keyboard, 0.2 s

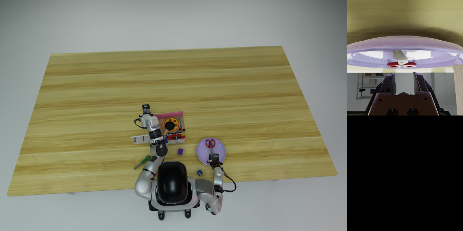R 237 1252 363, -6 50 87, -100 0 -7, 23. L -163 1029 544, -9 77 64, -99 0 -14, 30. Camera 1299, -1 89 46, 100 1 0

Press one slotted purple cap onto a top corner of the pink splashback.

R> x1 L> f7 s2 k1 x30
